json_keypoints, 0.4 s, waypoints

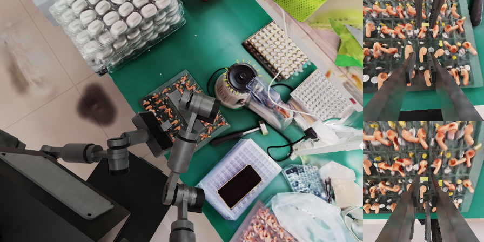R 496 -113 57, 4 -1 -100, -41 -91 0, 13. L 446 -83 50, 49 -26 -83, -41 -91 5, 18. Base. Camera 326 -194 903, 19 12 -98, 53 -85 0
{"right": {"points": [491.2, -111.3, 176.7, 502.6, -97.9, 56.9, 489.3, -127.7, 56.8]}, "left": {"points": [387.1, -51.9, 149.2, 438.3, -101.0, 50.5, 454.0, -66.0, 48.7]}, "base": [0.0, 0.0, 0.000]}

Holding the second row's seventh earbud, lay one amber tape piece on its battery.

{"right": {"points": [489.2, -109.0, 173.8, 500.2, -96.9, 54.0, 488.1, -124.0, 53.8]}, "left": {"points": [387.6, -52.6, 149.6, 438.5, -100.9, 50.5, 453.8, -66.1, 48.7]}, "base": [0.0, 0.5, -0.001]}
